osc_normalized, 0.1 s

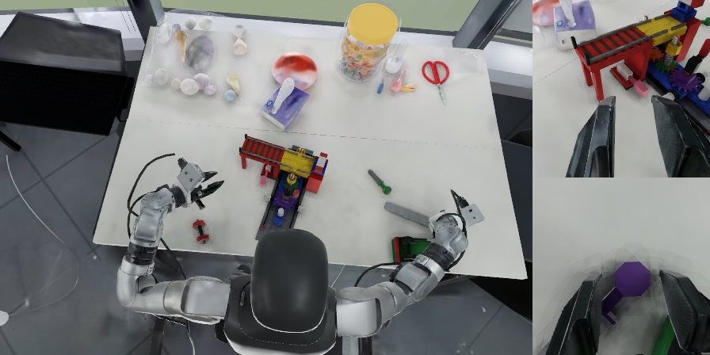R 265 -463 18, 22 -48 -85, -89 -45 2, 41. L 295 178 159, 63 -68 -38, -74 -68 0, 25. Camera -41 37 993, 39 2 -92, 9 -100 2

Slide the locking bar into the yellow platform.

[0.000, 0.000, 0.000, 0.000, 0.000, 0.000, 0.76, 0.000, 0.000, 0.000, 0.000, 0.000, 0.000, 0.42]
